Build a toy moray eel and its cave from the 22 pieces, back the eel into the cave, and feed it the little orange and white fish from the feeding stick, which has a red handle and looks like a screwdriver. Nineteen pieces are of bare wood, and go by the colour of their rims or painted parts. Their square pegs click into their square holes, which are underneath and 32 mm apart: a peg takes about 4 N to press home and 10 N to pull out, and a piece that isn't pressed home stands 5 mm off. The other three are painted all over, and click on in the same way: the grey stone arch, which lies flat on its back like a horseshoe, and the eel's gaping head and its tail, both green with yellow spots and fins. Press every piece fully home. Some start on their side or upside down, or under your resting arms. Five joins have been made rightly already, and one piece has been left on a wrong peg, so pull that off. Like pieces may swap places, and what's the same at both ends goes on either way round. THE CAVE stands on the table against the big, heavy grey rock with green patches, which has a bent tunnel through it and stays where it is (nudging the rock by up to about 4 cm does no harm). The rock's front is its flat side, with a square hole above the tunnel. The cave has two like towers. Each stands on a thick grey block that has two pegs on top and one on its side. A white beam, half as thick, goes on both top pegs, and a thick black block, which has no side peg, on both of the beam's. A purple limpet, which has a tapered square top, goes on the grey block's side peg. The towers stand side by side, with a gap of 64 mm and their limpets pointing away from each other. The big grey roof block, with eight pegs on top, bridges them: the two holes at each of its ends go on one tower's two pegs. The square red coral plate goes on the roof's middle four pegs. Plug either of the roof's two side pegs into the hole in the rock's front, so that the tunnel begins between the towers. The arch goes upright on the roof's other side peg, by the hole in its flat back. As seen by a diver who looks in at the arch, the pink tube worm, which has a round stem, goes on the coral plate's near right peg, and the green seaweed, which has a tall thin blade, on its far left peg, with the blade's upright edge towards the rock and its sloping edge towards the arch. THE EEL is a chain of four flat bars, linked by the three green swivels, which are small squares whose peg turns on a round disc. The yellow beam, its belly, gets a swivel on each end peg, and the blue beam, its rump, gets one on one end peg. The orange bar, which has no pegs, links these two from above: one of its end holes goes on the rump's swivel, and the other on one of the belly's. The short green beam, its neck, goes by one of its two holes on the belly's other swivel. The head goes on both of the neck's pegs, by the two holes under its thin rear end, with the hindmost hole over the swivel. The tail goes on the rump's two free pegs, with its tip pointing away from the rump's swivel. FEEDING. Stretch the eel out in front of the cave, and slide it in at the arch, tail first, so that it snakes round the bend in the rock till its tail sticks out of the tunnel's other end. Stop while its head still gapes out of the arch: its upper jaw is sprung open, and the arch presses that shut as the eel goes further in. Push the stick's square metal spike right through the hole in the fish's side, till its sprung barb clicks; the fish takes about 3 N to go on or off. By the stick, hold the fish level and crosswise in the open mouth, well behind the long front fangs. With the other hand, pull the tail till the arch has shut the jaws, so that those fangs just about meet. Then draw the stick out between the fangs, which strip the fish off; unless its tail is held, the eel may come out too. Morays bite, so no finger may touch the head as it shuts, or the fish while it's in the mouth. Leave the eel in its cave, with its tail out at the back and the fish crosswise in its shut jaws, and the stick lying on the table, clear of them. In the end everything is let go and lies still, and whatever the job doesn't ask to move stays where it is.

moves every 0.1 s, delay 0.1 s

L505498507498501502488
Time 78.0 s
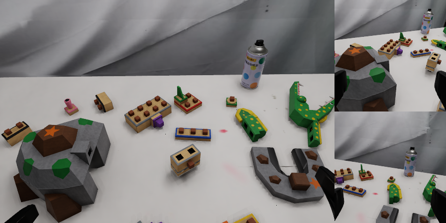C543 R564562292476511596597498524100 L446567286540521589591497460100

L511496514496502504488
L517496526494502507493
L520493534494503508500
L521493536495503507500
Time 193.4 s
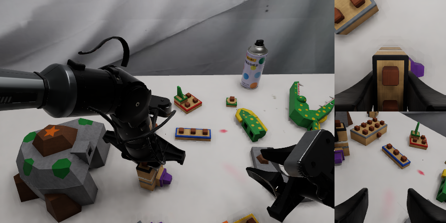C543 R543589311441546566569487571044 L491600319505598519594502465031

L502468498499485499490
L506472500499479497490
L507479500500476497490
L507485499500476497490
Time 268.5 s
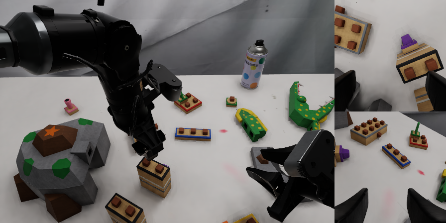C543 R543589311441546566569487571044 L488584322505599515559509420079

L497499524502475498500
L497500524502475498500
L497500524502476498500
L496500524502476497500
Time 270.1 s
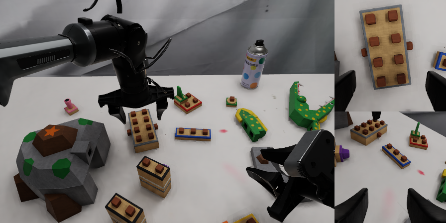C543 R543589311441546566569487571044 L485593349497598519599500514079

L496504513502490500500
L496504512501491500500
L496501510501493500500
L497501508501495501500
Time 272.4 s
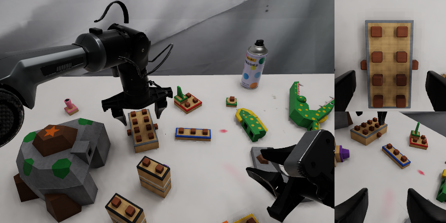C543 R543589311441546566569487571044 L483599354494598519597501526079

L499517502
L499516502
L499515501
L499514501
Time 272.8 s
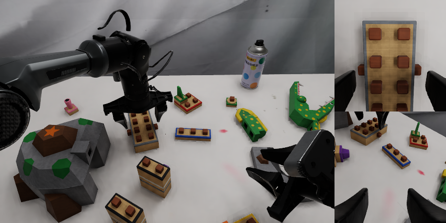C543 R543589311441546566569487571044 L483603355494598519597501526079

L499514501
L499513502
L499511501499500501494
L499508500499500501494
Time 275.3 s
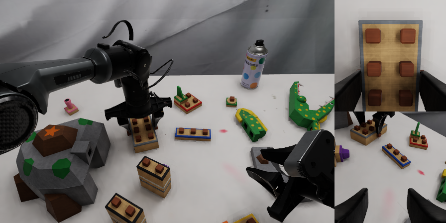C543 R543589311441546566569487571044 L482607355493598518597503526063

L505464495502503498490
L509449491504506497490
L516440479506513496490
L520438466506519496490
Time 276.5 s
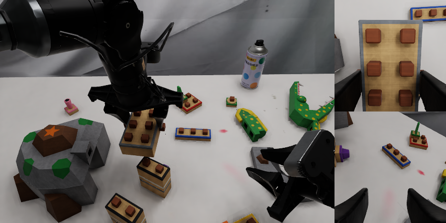C543 R543589311441546566569487571044 L490576327503597523598501481063

L498498455498518502490
L497501458498517501490
L497503461498516500490
L500501475499511499490
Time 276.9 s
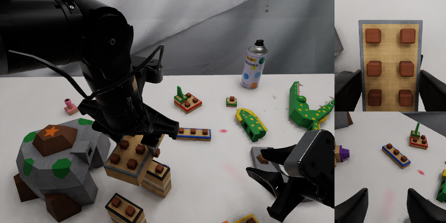C543 R543589311441546566569487571044 L487576311503598518592504462063

L503503482500509498490
L503506485501508498490
L503508485501507498490
L503508486500507498490
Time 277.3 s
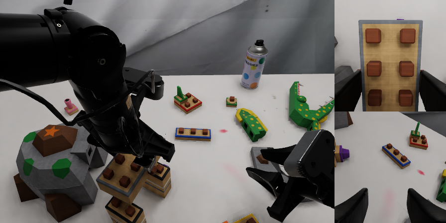C543 R543589311441546566569487571044 L487579307504598517589504455063

L503506488501506497490
L503502491501505497490
L504502494501503497490
L504503496500502498490
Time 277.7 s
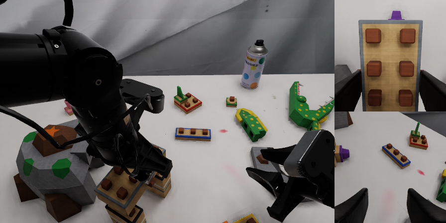C543 R543589311441546566569487571044 L486582304505598517587504451063

L504505496
L504507496
L504506496
L504504496
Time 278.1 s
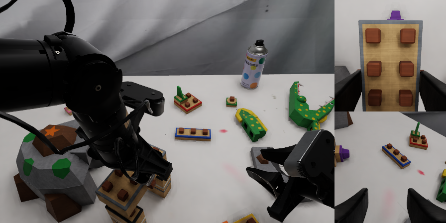C543 R543589311441546566569487571044 L486583304506598518587504451063

L503502496
L503501496
L503501497
L502500499
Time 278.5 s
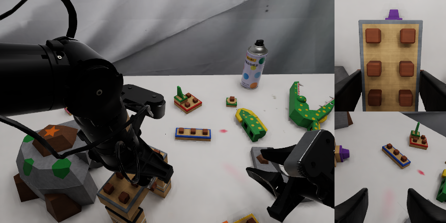C543 R543589311441546566569487571044 L487584303506598517587503451063

hold
hold
hold
hold
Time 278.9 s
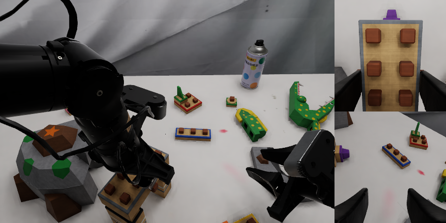C543 R543589311441546566569487571044 L487584303507598517587503450063

L500500500
L500501500
L500502500
hold
L500502500
L500502500
L500503500
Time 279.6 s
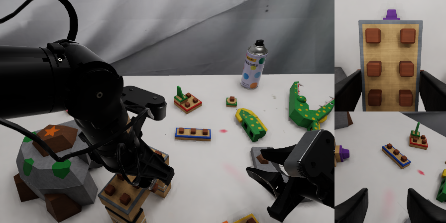C543 R543589311441546566569487571044 L487584303507598517587503450063

L500503501
L500503500
L500503500
L500504500
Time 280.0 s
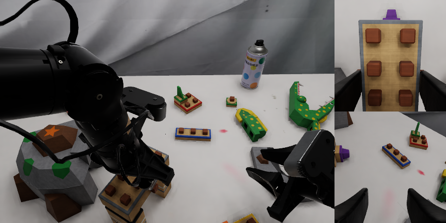C543 R543589311441546566569487571044 L487585303507598518587502450063

L500505500
L500506500
L500506500
L499505499
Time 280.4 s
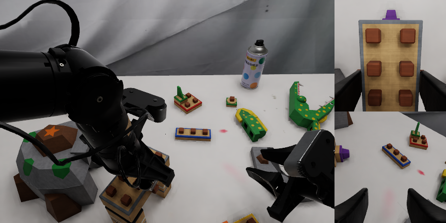C543 R543589311441546566569487571044 L487585303508598518587502450063

L499503499
L499503499
L499502499
L499502499
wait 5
L497508497498500502490
L494515494496500504490
L489527489493500508490
L484539485489500512490
L481545482487500513490
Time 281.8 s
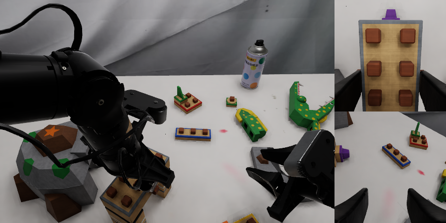C543 R543589311441546566569487571044 L487586303508598518586502450063

L482540483488500512490
L484534485490500510490
L484532485491499510490
L484532485491499510490
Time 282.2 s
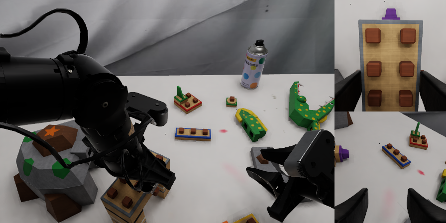C543 R543589311441546566569487571044 L488587303507598517586503450063

L491516492496500505490
L498500499501500500490
L499497501502500499490
L500497501502500499490
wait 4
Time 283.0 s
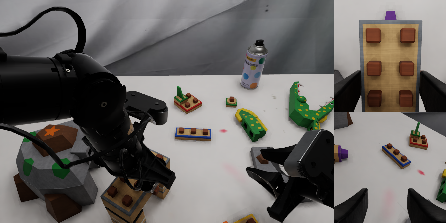C543 R543589311441546566569487571044 L488587303508598518586503449063

hold
hold
hold
hold
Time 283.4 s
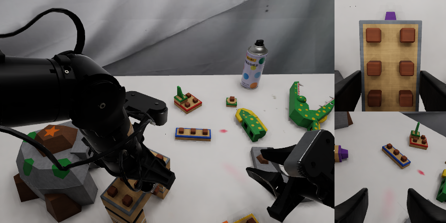C543 R543589311441546566569487571044 L488587303508598518586503450063

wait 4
L499499499
L498497499
L498498498
L499498498
L500498498
L501499499
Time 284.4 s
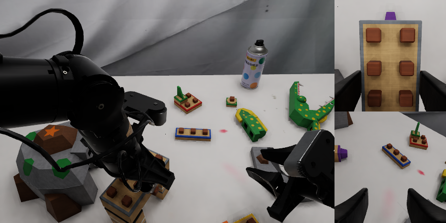C543 R543589311441546566569487571044 L487587303508598518587503450063

L500498500
L500498501
L499498501
L499498502
L499498501
L498498500
L499498499
L500498499
hold
L500498500
L497505498497500502490
L494512495495500504490
L490524490492500507490
L485536486489500511490
L482542483487500513490
L483539484488500512490
L485534486489500510490
L485534486489500510490
L485534486489500510490
L492518492494500505490
L498502499499500500490
L501497502501500499490
L501498503501501499490
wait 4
L500499500
L500497500
L500497499
L500498498
L501498499
hold
L500498501
L500498502
L499498502
L499498501
L499498501
L499497500
L500498499
L500498499
L500498499
L500498500
L497505498498500502490
L495512495496500504490
L490524490492500507490
L486536485489500511490
L483542483487500512490
L484539483488500512490
L485534485490500510490
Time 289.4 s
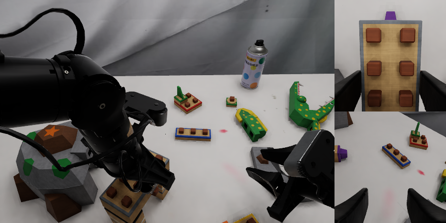C543 R543589311441546566569487571044 L487587303507598518586503450063

L485534485490500510490
L485534486490500510490
L492518492495500505490
L499502499500500500490
L501498501501500499490
L502498503501500498490
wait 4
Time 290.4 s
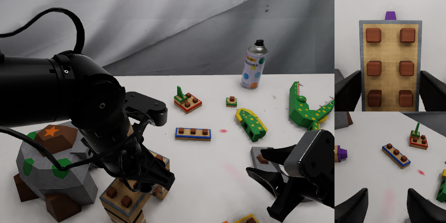C543 R543589311441546566569487571044 L487587303507598518586503449063

L500501501500500500514
L500501501500500500513
L500500500500500500509
hold
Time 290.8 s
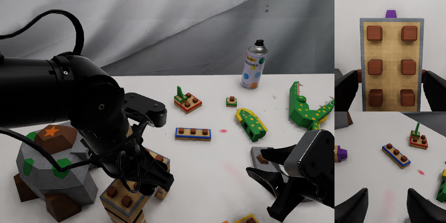C543 R543589311441546566569487571044 L487587303507598518586503449074

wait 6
L497499494
L494498487
L494499488
L493499486
L494499487499500501500
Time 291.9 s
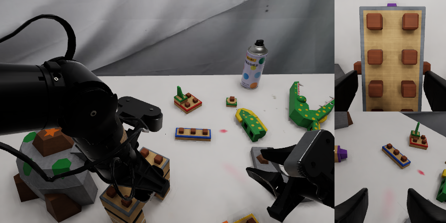C543 R543589311441546566569487571044 L485588300507598517586503449075

L494499487
L494498489
L496498492
L496498492499500501500
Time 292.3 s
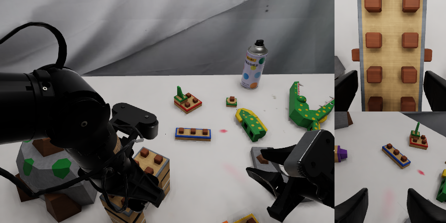C543 R543589311441546566569487571044 L483588297506599516586503449075

L496498492
L495499490498500502500
L495499489
L496499492499500501492
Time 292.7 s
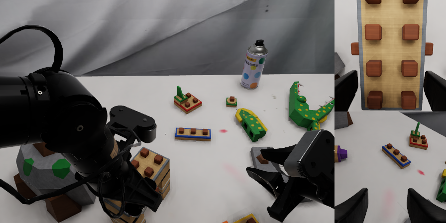C543 R543589311441546566569487571044 L482588295505599515586503449075

L498498494499500501492
L499497496500500500495
L499497496
L499497497
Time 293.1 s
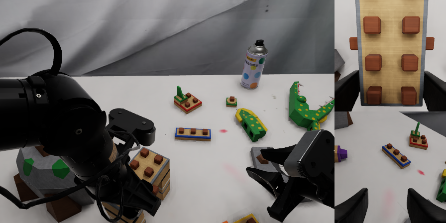C543 R543589311441546566569487571044 L482589294505599515586504449068

L499497497
L499498497500500500485
L499499498499500501485
L499500499499500501490
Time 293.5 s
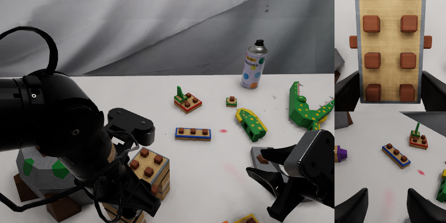C543 R543589311441546566569487571044 L482588294505599515586503449063

L500500499500500500490
L500499500500500500490
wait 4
L500501500502500498490
L500502501505500496490
L497508499502500498490
L495515497499500502490
L491523493495500506490
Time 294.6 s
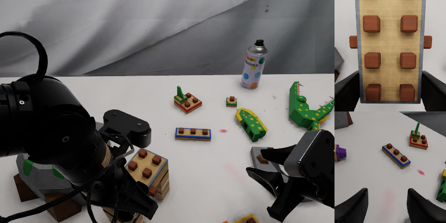C543 R543589311441546566569487571044 L481588293507598517586502450063

L487530490493500508490
L487530490493500508490
L487527490494500508490
L488525491494500507490
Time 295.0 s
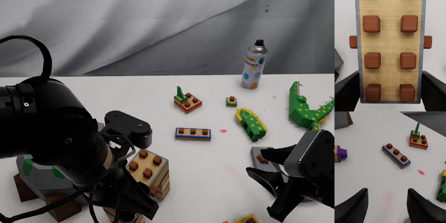C543 R543589311441546566569487571044 L482589293507598517586503450063

L488524491494500507490
L488524491494500507490
L494515496498501503490
L499505501501501500490
L500503502502501499490
L501501502502501498490
L501502502
L500504502
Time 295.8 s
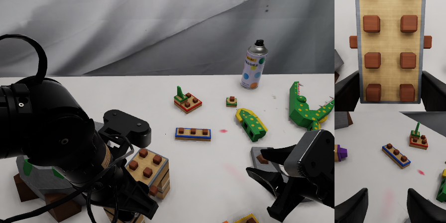C543 R543589311441546566569487571044 L482588293508598518586502450063

L500505502
L500505502
L500505501
L500505501
L500504501
L500503501
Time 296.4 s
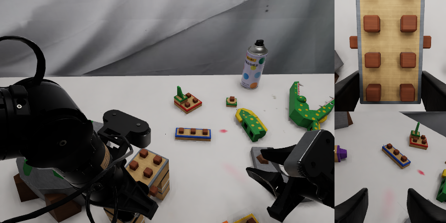C543 R543589311441546566569487571044 L482588294509598518586502449063

L500503501
L500503501
L500503500
L500503500
L500503500
L500502500
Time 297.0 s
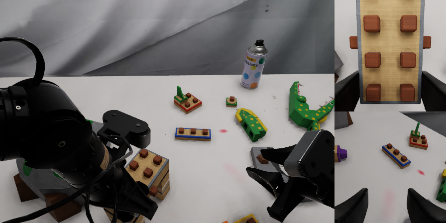C543 R543589311441546566569487571044 L482588294509598519586502449063

L500502501
L500503500
L500502500
L501502500
L500502500500500501514
L500502501500500501513
L500502501500500501509
L501497501
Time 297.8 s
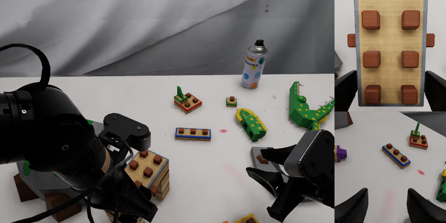C543 R543589311441546566569487571044 L481590293508598517586502449075

L502496502
L502496501
L502496501
L502497501
L501497501
L500497501
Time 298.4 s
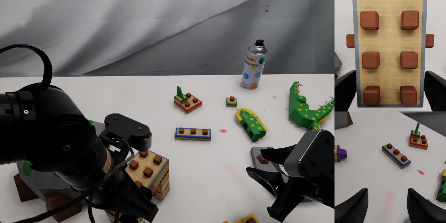C543 R543589311441546566569487571044 L482590293508598518586502449075

hold
hold
hold
hold
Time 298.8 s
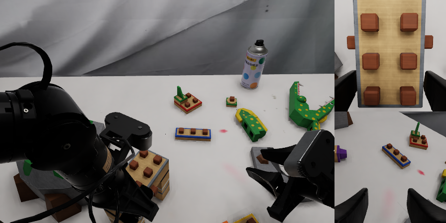C543 R543589311441546566569487571044 L482590294508598518586502449075

L498499497499500500500
L497500494498499501500
L496500492497499501500
L495501491497499501500
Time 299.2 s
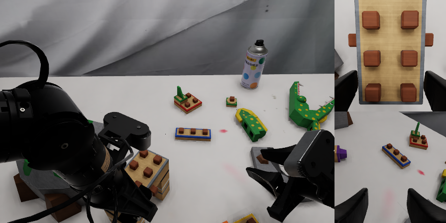C543 R543589311441546566569487571044 L481589293507598517586503449075

L495503491495500503500
L495505491493499504500
L496505492493499503492
L498505495495500502492
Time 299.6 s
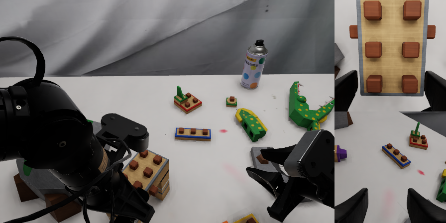C543 R543589311441546566569487571044 L480589291505599514586503450073

L500505497497500501495
L500504499
L500504499
L500504499
L500503499499500500485
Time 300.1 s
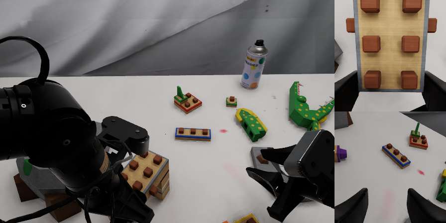C543 R543589311441546566569487571044 L480589290503599512586503450068

L500502499499500500485
L500501500500500500490
L500501500500500500489
L500501500500500500489
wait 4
L500501500503500498490
L501500499506500496490
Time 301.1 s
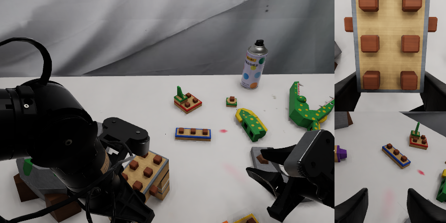C543 R543589311441546566569487571044 L480590290504599511586503450063

L498506497505500498490
L495511495502500501490
L493514493499500503490
L491516492497500505490
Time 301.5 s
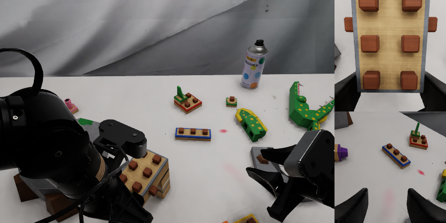C543 R543589311441546566569487571044 L480590290506599515587502450063

L488519490496500506490
L486522487495500508490
L484524486493500509490
L482528484492500510490
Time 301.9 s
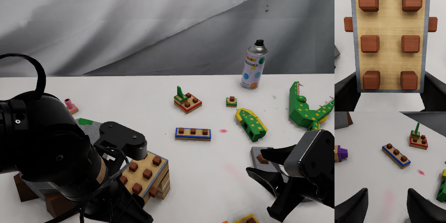C543 R543589311441546566569487571044 L480591290506599515587502450063

L482525485493500510490
L483522486494500509490
L483522486494500509490
L483522486494500509490
L489512492496500505490
L496501497499500502490
L499497501501500500490
L502497502501500499490
L501498501
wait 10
L501499501500500500514
L501499501500500500514
L501499501500500500509
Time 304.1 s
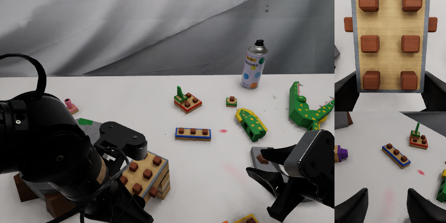C543 R543589311441546566569487571044 L480591290506599515587502450070

hold
hold
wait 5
R504501508500502497540 L498493498
R508503516500504495540 L497486497
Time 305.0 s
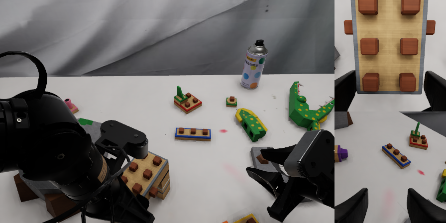C543 R543589311441547566569487571051 L480591290506599515587502450075

R514504529500507492528 L497479496
R518505537499509490508 L498474495
R518505535499508491500 L498476496
R518505536499509491500 L498481496
